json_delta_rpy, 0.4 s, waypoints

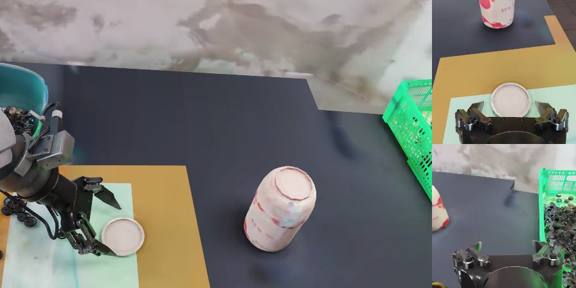R 289 -445 158, 74 32 -59, 36 -93 -4, 88. L 401 164 22, -5 -64 -76, -100 8 0, 88. Camera -12 204 780, 61 -24 -76, -13 -97 20

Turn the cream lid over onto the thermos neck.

{"left": {"position": {"x": -2.6, "y": -8.3, "z": -10.6}, "rotation": {"roll": 0.0, "pitch": 0.2, "yaw": -0.2}}}
